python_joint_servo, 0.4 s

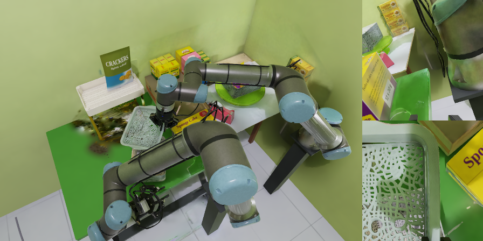R joints 147 -45 43 -94 -91 -81, 341 454 232, 7 8 -99, -66 -74 -11, 13. L joints 162 -73 105 -61 -118 12, 85 589 172, 19 -88 -43, -92 -1 -39, 32. Camera -256 701 1144, 52 -30 -80, -50 -87 0
right.servo_j([2.566, -0.787, 0.748, -1.646, -1.587, -1.415])
right.gripper.move(0.013)
left.servo_j([2.822, -1.275, 1.831, -1.056, -2.052, 0.202])
left.gripper.move(0.032)

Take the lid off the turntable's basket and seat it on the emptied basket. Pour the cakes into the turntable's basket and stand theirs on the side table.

right.servo_j([2.627, -0.630, 0.718, -1.788, -1.568, -1.599])
right.gripper.move(0.000)
